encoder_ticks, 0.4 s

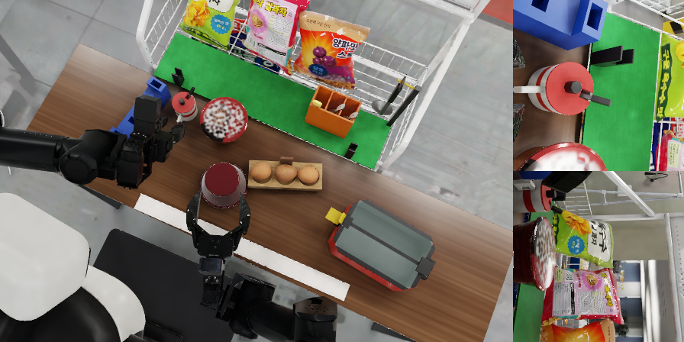R joints 140 -134 -62 -92 -23 -51 -73, 360 -115 120, 95 33 0, 33 -95 0, 92. L joints -47 35 -79 -112 97 3 83, 466 65 103, 64 9 -76, 13 -99 -1, 29. Camera 175 -279 1249, 22 9 -97, 39 -92 0
3640,523,1346,1004,1790,1470,1221,92,1518,2444,1144,770,3152,2084,2991,29

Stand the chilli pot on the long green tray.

3640,523,1346,1004,1790,1470,1221,91,1520,2430,1134,827,3141,2087,2936,30
